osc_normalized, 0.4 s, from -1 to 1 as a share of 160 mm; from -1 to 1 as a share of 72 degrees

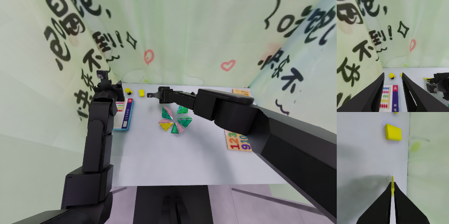R 683 81 54, 63 34 -70, 75 -2 66, 5. L 574 266 276, 98 8 -20, 5 -99 -15, 40. Base. Camera 219 25 627, 50 1 -87, 0 -100 -1

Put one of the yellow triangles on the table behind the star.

[-0.023, 0.038, -0.022, -0.006, 0.000, 0.005, 0.63, 0.000, 0.000, 0.000, 0.000, 0.000, 0.000, 0.21, 0.000, 0.000, 0.000]
